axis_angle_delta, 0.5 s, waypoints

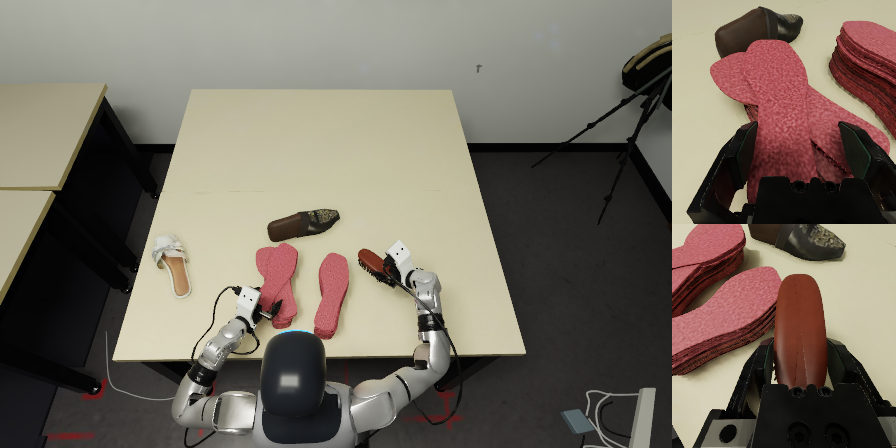R 377 -204 144, 58 57 -58, 69 -72 -1, 43. L 322 117 88, 79 -45 -40, -50 -87 -1, 72. Camera -108 -47 1121, 55 -3 -84, -3 -100 2

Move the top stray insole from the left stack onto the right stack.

right position: 0.0 0.2 0.4; rotation: 0.48 -0.70 0.53 0.8; gripper: 2.5
left position: 0.5 1.5 0.4; rotation: 0.31 -0.46 0.83 1.5; gripper: 7.2
